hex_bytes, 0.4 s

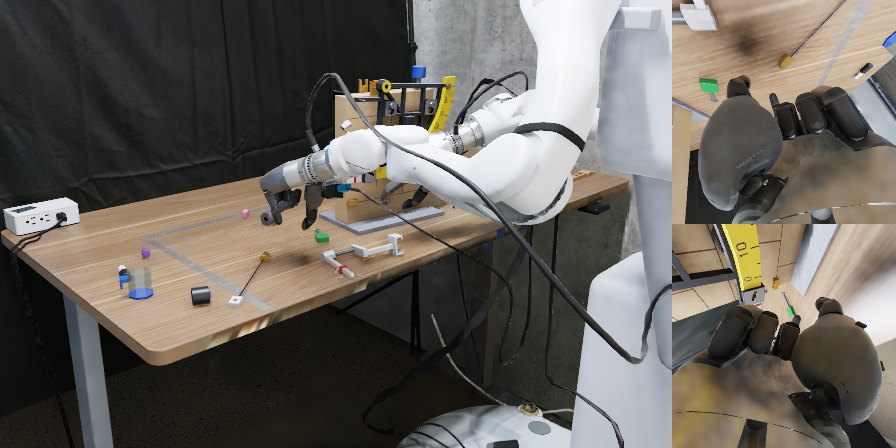R 125 414 1370, -44 73 53, 90 32 31, 34, tips -82 -141 224, -79 -183 225, -38 -138 130, -17 -140 127, 0 -149 119. L -87 426 1266, -9 99 13, -96 -13 26, 41, tips -58 145 220, -58 196 221, -22 149 125, -2 151 121, 15 158 110. Camera 496, 0 32 95, 100 0 0

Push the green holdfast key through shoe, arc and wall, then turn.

6DE59393161F8F074197F7FA80C8027FA7EF8038008008008008008008008008009B988E7C07EB917A4C899800800800800800800800800800800800800800800800
